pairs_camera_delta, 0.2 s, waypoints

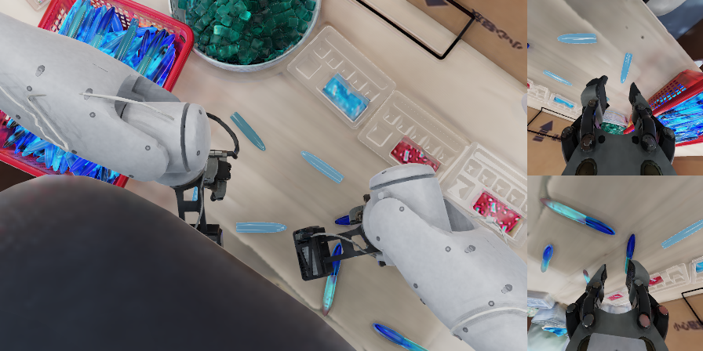R 159 85 917, -1 17 98, -21 -96 17, 35. L -92 6 906, 9 20 98, -100 1 10, 35. Camera 972, 0 -17 -98

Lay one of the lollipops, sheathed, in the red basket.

R: position x=+1 y=-1 z=+1 rotation rx=+0.1 ry=+0.5 rz=-0.1 grip=-1 | L: position x=-17 y=-6 z=+26 rotation rx=+1.6 ry=-4.1 rz=+9.8 grip=-1
